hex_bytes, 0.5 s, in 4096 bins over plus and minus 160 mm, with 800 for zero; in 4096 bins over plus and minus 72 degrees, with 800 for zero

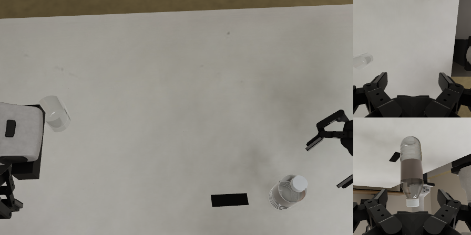R 295 771 248, -73 50 -47, 54 0 -84, 85. L -247 611 180, 1 100 1, 5 0 -100, 85. Camera 927, 0 91 42, 100 0 0

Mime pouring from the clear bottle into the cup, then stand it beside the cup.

84C7ED98B800800800003800800800800800800003
